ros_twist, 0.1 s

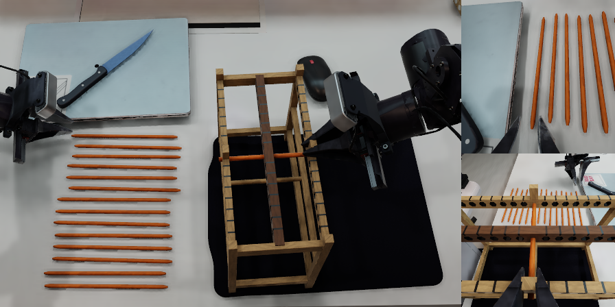R 359 -134 201, -2 86 -50, 100 1 -1, 12. L 515 259 44, 11 -75 -65, -99 -6 -11, 19. Camera 0 2 830, 49 -3 -87, -6 -100 1

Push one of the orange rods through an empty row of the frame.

right_twist: {linear: {x: 0.000, y: 0.000, z: 0.000}, angular: {x: 0.00, y: 0.00, z: 0.00}}
right_gripper: {position: 0.000}
left_twist: {linear: {x: 0.002, y: 0.000, z: 0.003}, angular: {x: -0.01, y: -0.02, z: 0.00}}
left_gripper: {position: 0.019}
